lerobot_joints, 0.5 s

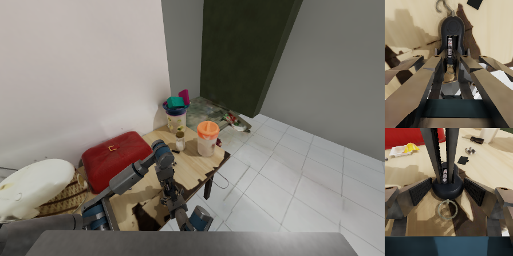R joints 112 -104 -145 -73 -22 50 41, 415 137 19, 73 37 -58, 44 -90 -1, 69. L joints -116 -99 141 -90 -16 112 -83, 413 143 43, 0 0 -100, 44 -90 0, 9. Torso joints 28. Base. Camera 49 1 777, 79 0 -61, 0 -100 0
{"right_j1.pos": 111.6, "right_j2.pos": -103.8, "right_j3.pos": -144.9, "right_j4.pos": -73.1, "right_j5.pos": -22.0, "right_j6.pos": 50.4, "right_j7.pos": 40.5, "right_grip.pos": 74, "left_j1.pos": -115.6, "left_j2.pos": -98.7, "left_j3.pos": 141.4, "left_j4.pos": -90.4, "left_j5.pos": -16.2, "left_j6.pos": 112.5, "left_j7.pos": -82.8, "left_grip.pos": 10, "t1.pos": 28.0, "forward.pos": 0.0, "left.pos": 0.0, "turn_left.pos": 0.0}

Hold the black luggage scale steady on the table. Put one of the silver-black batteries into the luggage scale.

{"right_j1.pos": 111.6, "right_j2.pos": -103.8, "right_j3.pos": -144.8, "right_j4.pos": -73.1, "right_j5.pos": -22.0, "right_j6.pos": 50.4, "right_j7.pos": 40.5, "right_grip.pos": 30, "left_j1.pos": -115.4, "left_j2.pos": -98.3, "left_j3.pos": 141.9, "left_j4.pos": -90.9, "left_j5.pos": -16.0, "left_j6.pos": 112.1, "left_j7.pos": -83.3, "left_grip.pos": 26, "t1.pos": 28.0, "forward.pos": -0.1, "left.pos": 0.1, "turn_left.pos": 0.0}
